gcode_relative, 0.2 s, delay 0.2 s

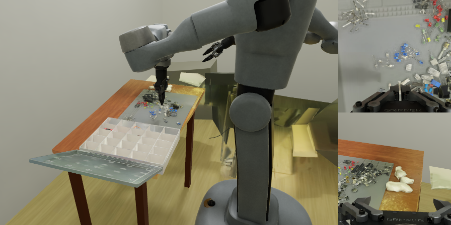R 301 -351 190, 78 20 -59, 26 -97 1, 102. L 390 -6 75, 0 0 -100, -1 -100 0, 4. Camera -34 991 648, 31 -81 -50, -93 -36 0

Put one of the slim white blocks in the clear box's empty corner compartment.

T2 G91 G1 X-11.2 Y17.8 Z0.5 A0.2 B-0.4 C-7.8 S0.0
